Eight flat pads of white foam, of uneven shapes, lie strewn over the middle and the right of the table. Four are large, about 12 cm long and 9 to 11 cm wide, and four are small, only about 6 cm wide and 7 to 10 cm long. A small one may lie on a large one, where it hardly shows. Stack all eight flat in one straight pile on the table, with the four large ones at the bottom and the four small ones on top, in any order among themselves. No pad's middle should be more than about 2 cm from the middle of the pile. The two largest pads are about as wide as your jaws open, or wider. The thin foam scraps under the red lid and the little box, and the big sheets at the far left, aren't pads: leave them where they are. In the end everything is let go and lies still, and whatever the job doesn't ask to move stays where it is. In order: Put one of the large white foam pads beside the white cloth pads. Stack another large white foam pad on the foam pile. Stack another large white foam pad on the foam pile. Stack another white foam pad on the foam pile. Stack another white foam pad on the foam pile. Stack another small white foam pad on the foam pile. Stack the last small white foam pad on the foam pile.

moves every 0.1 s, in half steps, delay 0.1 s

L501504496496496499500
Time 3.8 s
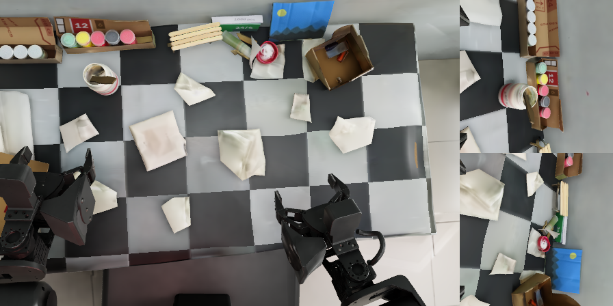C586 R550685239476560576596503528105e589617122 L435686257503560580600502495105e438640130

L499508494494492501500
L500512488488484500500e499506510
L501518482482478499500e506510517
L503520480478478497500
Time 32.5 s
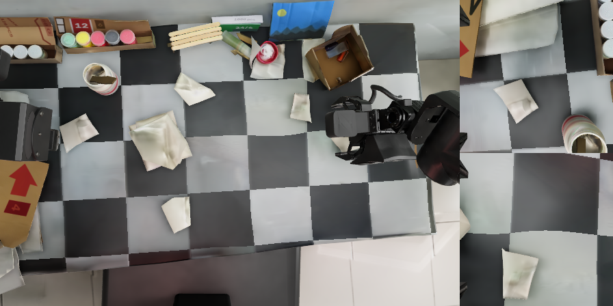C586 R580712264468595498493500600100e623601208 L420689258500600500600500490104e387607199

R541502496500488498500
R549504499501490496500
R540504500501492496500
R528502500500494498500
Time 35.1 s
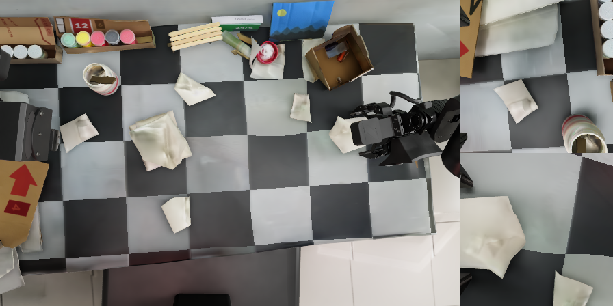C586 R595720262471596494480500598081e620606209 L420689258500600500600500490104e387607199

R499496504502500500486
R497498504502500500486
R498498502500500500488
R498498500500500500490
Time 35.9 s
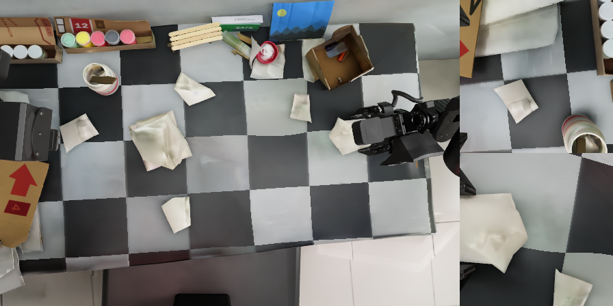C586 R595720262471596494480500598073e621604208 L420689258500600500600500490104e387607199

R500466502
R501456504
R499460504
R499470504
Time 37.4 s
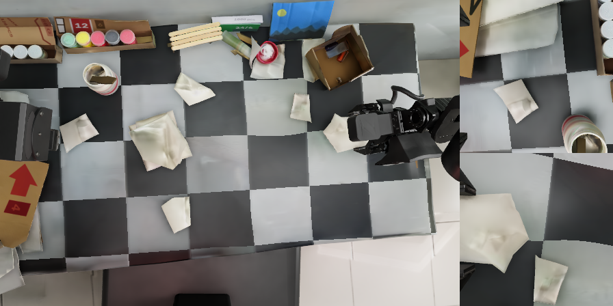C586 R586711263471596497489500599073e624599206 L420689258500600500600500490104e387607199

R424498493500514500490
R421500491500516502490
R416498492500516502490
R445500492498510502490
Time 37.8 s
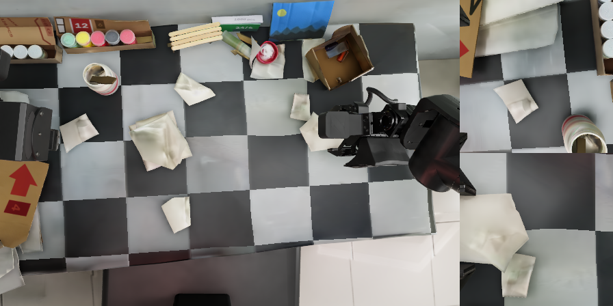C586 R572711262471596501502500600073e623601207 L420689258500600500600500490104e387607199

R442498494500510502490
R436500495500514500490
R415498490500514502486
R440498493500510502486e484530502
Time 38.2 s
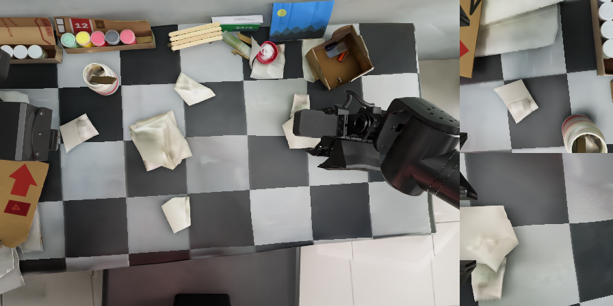C586 R560710262471596504511500599061e620605209 L420689258500600500600500490104e387607199

R445498492500510502486e482532499
R500500500500500500489
R500500500500500500494
R516504504501506494500
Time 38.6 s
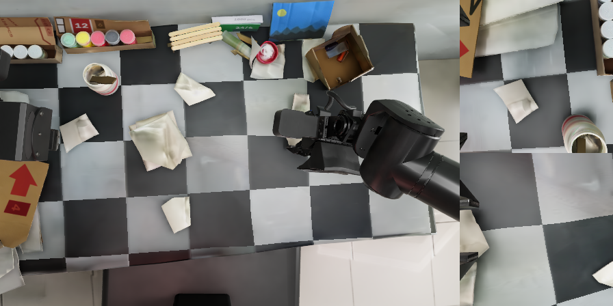C586 R557710262472596505515499599046e618608210 L420689258500600500600500490104e387607199

R494500499
R496500497
hold
hold
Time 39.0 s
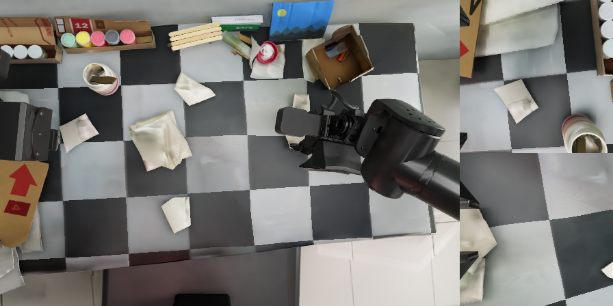C586 R556710262472596505515499599046e619608209 L420689258500600500600500490104e387607199

R514498500500500502540
R530496500500500502540
R553496500500500500540
R553494498500500500527
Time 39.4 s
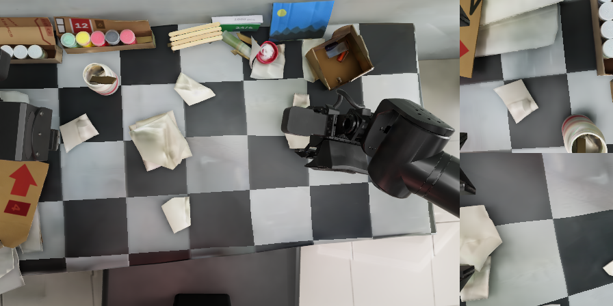C586 R560709262470595505515499599086e620606208 L420689258500600500600500490104e387607199

R549496499498502498516
R538496500498500500507
R528498500
R524500499
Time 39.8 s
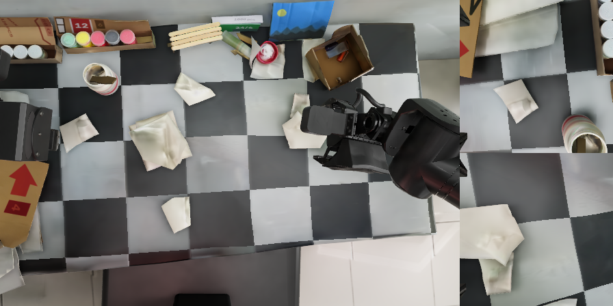C586 R568707262470595504515500599102e623602206 L420689258500600500600500490104e387607199

R518500499
R516500498
R518500499
R516500498
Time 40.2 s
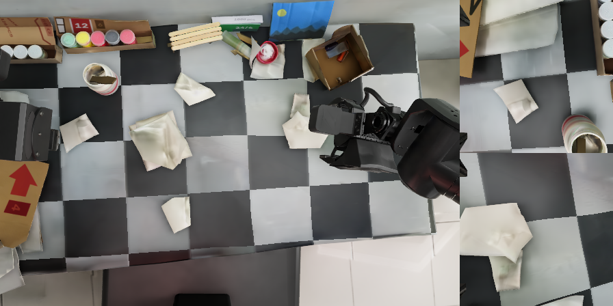C586 R570707262470595504515500599102e624601205 L420689258500600500600500490104e387607199

R516500498
R516498498
R512500500
R508502499
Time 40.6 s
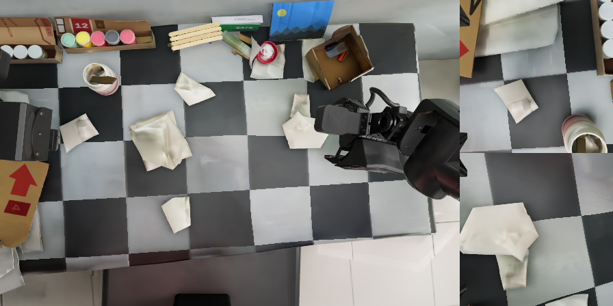C586 R573707262470595504515500599102e625600204 L420689258500600500600500490104e387607199

hold
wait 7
R492522501500498500495
R484542502500494500495
R476562497500494502491
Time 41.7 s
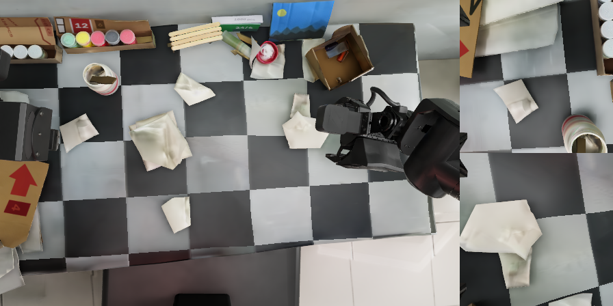C586 R572710263471595504513499599099e623603205 L420689258500600500600500490104e387607199

R480568495498494500493
R491546495
R495528495
R498522498
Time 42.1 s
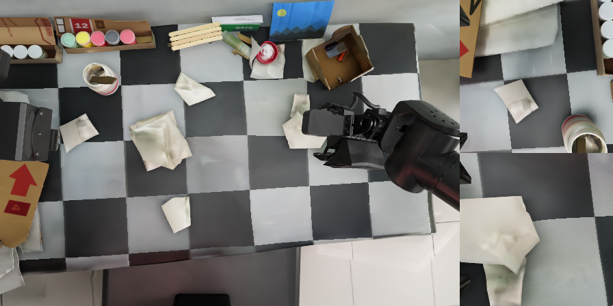C586 R570720263471596503510500599092e619608207 L420689258500600500600500490104e387607199

R499512496500500500493
R499498496500500502493
R500492498500500502486
R502490500500500500486
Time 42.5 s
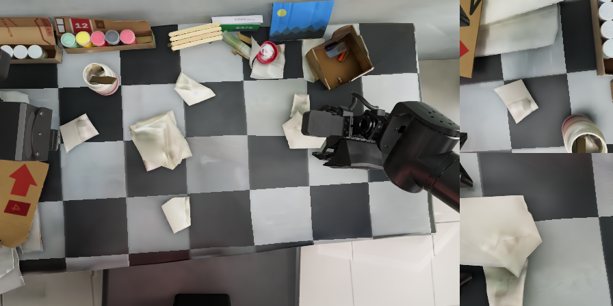C586 R571721262470595503510500599084e619609207 L420689258500600500600500490104e387607199

R498494500500500500486
R498496502500500500486
R497496504500500500486
R497498504502502500489
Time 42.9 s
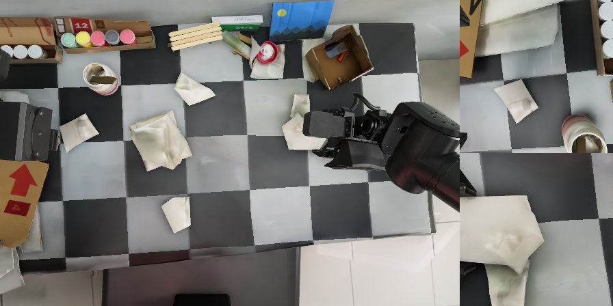C586 R571720262471596502510501599070e620608207 L420689258500600500600500490104e387607199

R497498504502502500490
R498498502500500500493
R500498500500500500493
R500490502
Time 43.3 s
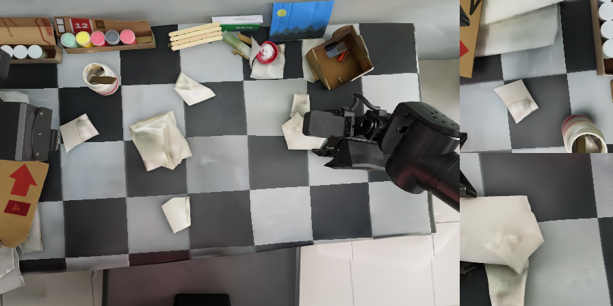C586 R570720262470595503511500599069e620608207 L420689258500600500600500490104e387607199

R500482502
R499468504
R499458504
R499462504
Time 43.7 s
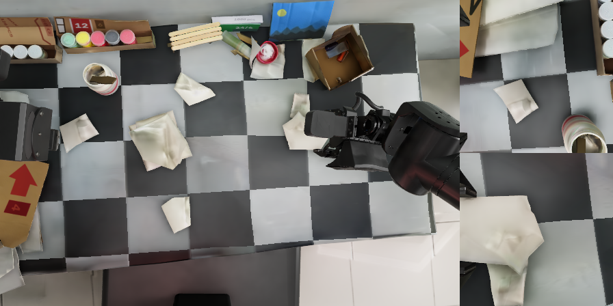C586 R571715262471596503511500599069e621606206 L420689258500600500600500490104e387607199

R497470504
R498484502
R498494502
hold
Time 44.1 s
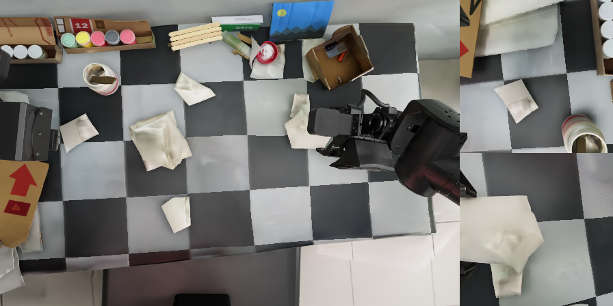C586 R570711262471596503511500599069e623603206 L420689258500600500600500490104e387607199

hold
R484498500500502500490
R470498498500506500490
R442496496500510502490
R426494493500512502490
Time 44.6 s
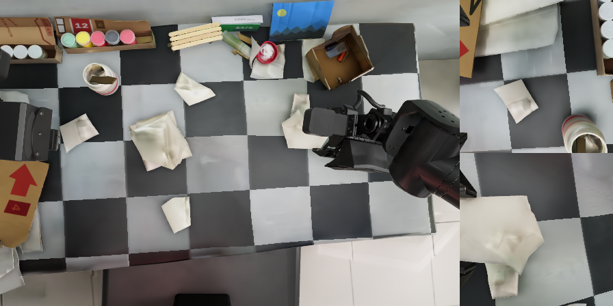C586 R566711262472596505516500599069e621605207 L420689258500600500600500490104e387607199

R424494491500510502490
R424496491500510502490
R424498491500512502490
R417496490499512504490
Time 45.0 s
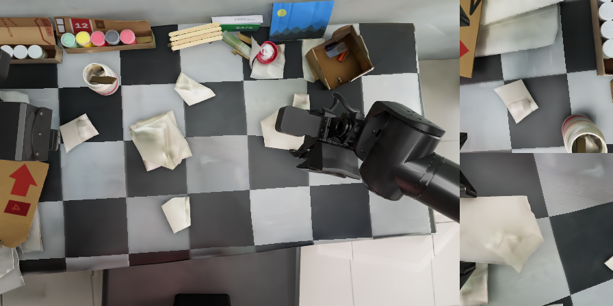C586 R552710261472596507525500597069e617610209 L420689258500600500600500490104e387607199

R447496492500506502490
R447496492500506502490
R438498493500512500490
R415496490500514502490e451556503
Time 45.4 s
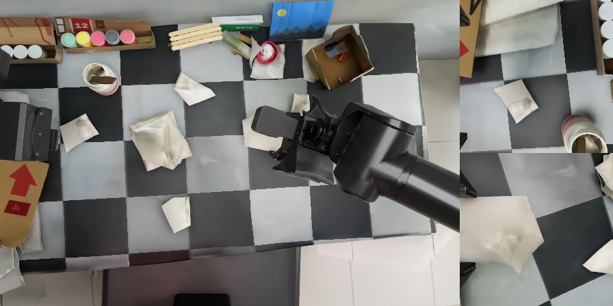C586 R541710260473596510532500595069e612616211 L420689258500600500600500490104e387607199

R445496492500508502490e466540497
R445498490499508504490
R438500493500512500490
R417496488497512504490
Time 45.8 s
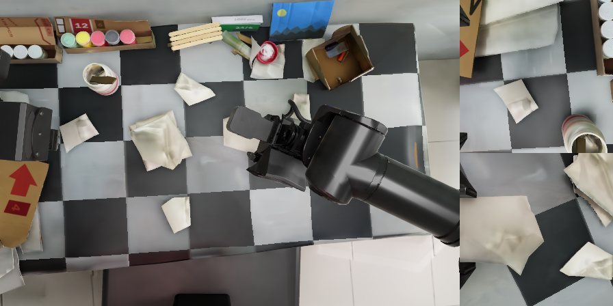C586 R529709259474596512539499592069e604624212 L420689258500600500600500490104e387607199

R445496492497508504490
R450500495500510502490
R440502493500514500490
R417498486498514502490
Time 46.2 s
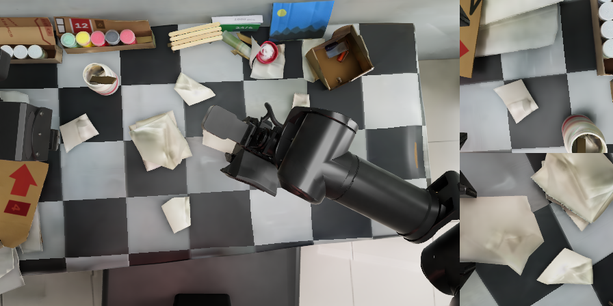C586 R518709258474595515546499589069e594631211 L420689258500600500600500490104e387607199

R447498490498508502490
R447500490498508502490
R441502491500514500490
R417498486497514504490e426526493
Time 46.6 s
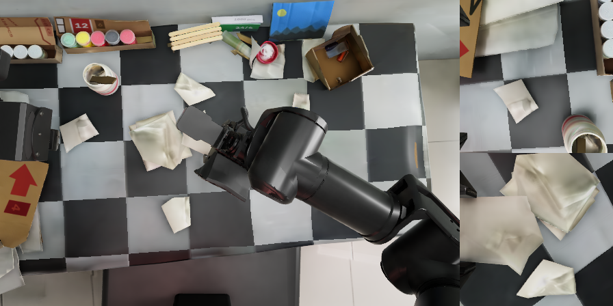C586 R506708257475595517553499585068e582637210 L420689258500600500600500490104e387607199

R449502489498508502490e459508506
R454502497500508500490
R446500498500512500490
R435498489497510504490
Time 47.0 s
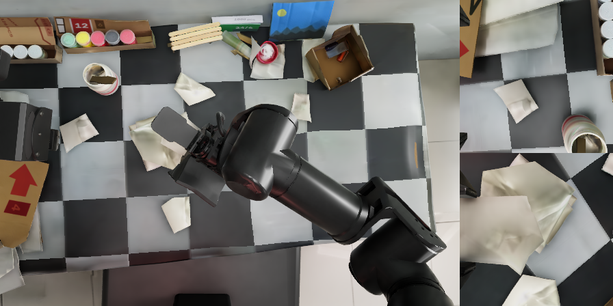C586 R495708256476595518559499581068e571641209 L420689258500600500600500490104e387607199

R453502491498508502490e462504500
R475504494e486496512
R480506499500504500490
R480508499
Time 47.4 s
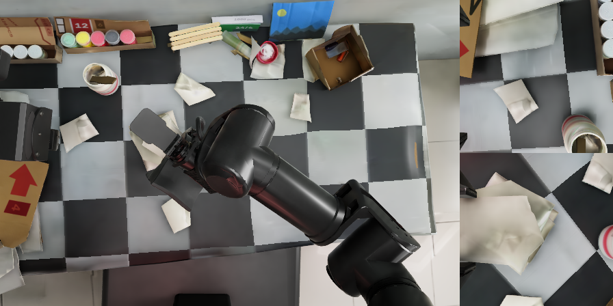C586 R488709255476595519562500578068e564642209 L420689258500600500600500490104e387607199

R477508495500504500490
R481510493e494492515
R482508495e501490522
R492508503500502498490
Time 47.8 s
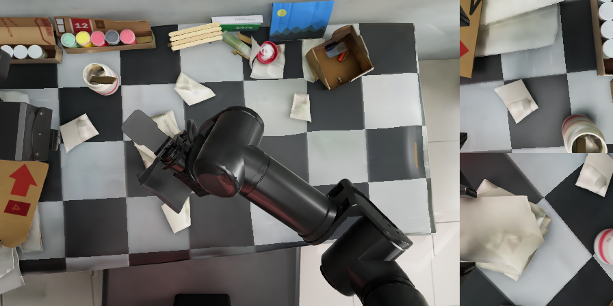C586 R484710254476595519564501577068e562641210 L420689258500600500600500490104e387607199

R495504503
R492506497e506490517
R494510497e513486524
R504512503
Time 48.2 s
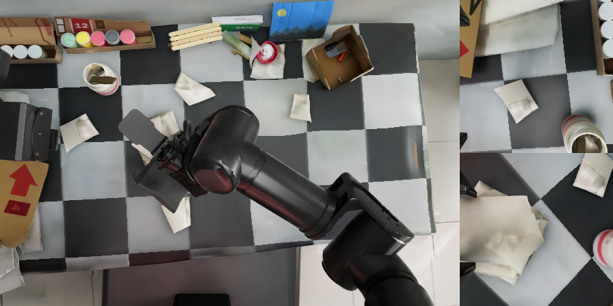C586 R482711254476595519565502576068e563640212 L420689258500600500600500490104e387607199

R504508503502500498522
R500502500500500498522
R500502500500500498517
R498500498500500500505
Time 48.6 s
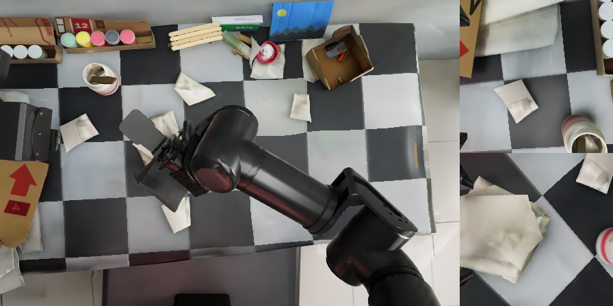C586 R483712254478596519565500576088e563639214 L420689258500600500600500490104e387607199

hold
hold
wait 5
R503494505
R505486509
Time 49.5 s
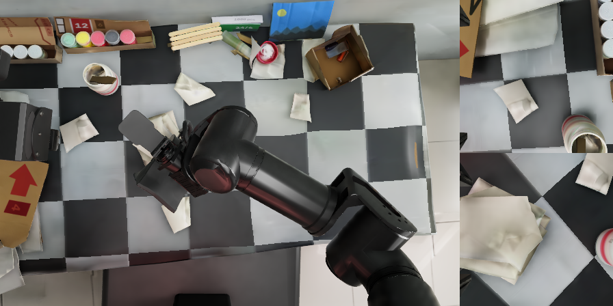C586 R483712254477596519565500576089e564638215 L420689258500600500600500490104e387607199

R515480537500494500500
R523476562500490500500e525454566
R526482560504494499500e525454562
R527490563504492499495
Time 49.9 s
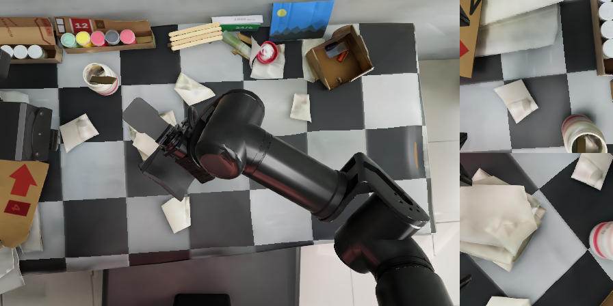C586 R486708262476595518562501578089e566634222 L420689258500600500600500490104e387607199

R528498561500488498495
R535496578505490497500
R524494558504494499500
R521500550502494498500
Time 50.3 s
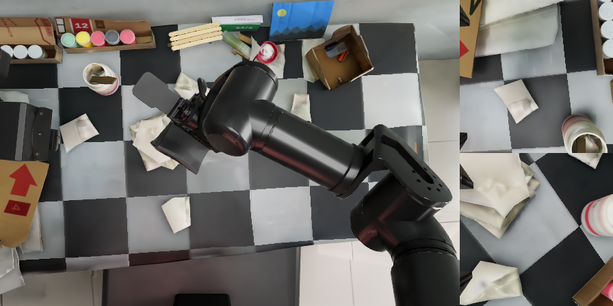C586 R491708273475595516557501582085e569626230 L420689258500600500600500490104e387607199

R520504543500492498500
R523504548502494498500
R519502539
R516504531502496498500
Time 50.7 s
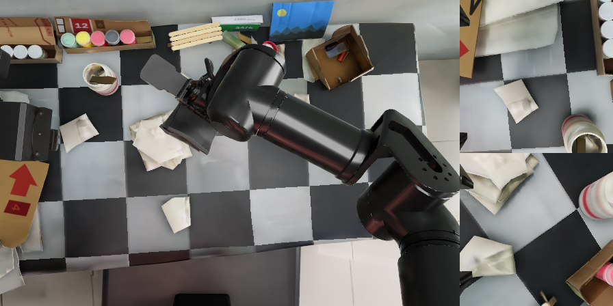C586 R494709280474595515553501585085e569622234 L420689258500600500600500490104e387607199

R511502524
R509502520
R506502517
R504504515500498500500
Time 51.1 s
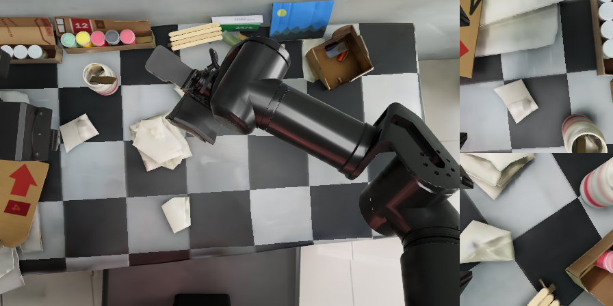C586 R497710284474595515552501585085e569620235 L420689258500600500600500490104e387607199

R502504512
R502502512500496498500
R502502512
R499500510
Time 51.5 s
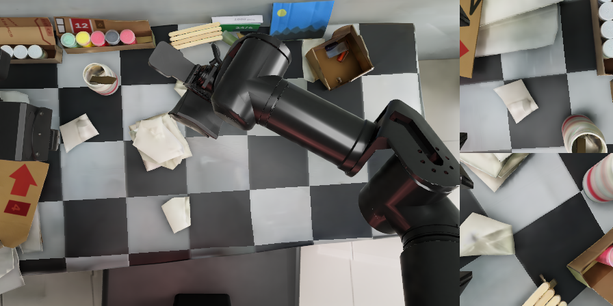C586 R497711286474596514551501586085e568620236 L420689258500600500600500490104e387607199

R499500506
hold
R498498502
R498496502
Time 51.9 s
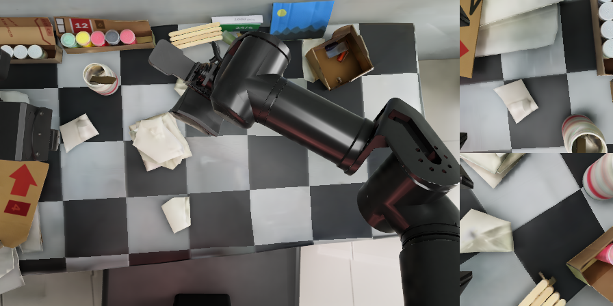C586 R498711286475596514551501586085e567619237 L420689258500600500600500490104e387607199

R498496502
hold
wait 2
R498512500
R498524502
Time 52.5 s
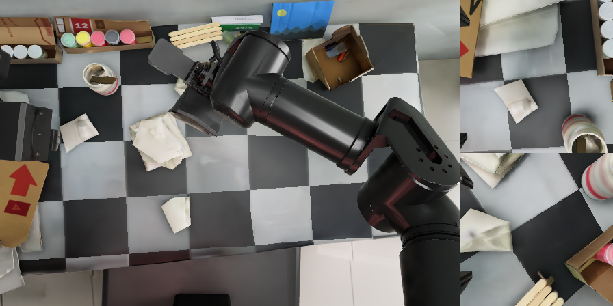C586 R497711287474596515550500586085e566619236 L420689258500600500600500490104e387607199

R498540500500502500500
R501552496
R503544492
R505532495
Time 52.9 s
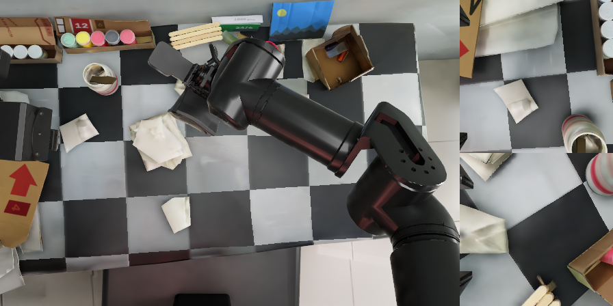C586 R497719287474595515551500586085e564621236 L420689258500600500600500490104e387607199

R505510497500502500493
R503498494500502500493
R505492495500500500486
R506492499500500500486
